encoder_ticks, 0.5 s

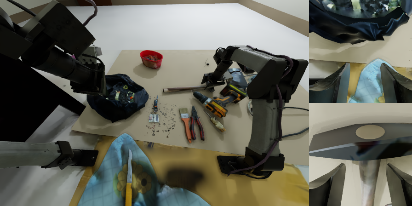R joints 1 144 130 -75 1 85, 486 -355 23, 2 -1 -100, -99 -12 -2, 57. L joints -43 85 96 -81 -18 -39, 228 229 242, 46 1 -89, -1 -100 -1, 42. Camera 15 -2 510, 53 4 -85, 4 -100 -2
2061,3683,3522,1200,2055,3010,57,1555,3013,3139,1130,1838,1600,42

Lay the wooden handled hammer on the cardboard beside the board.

2063,3702,3528,1194,2049,3006,57,1555,3013,3139,1130,1838,1600,42
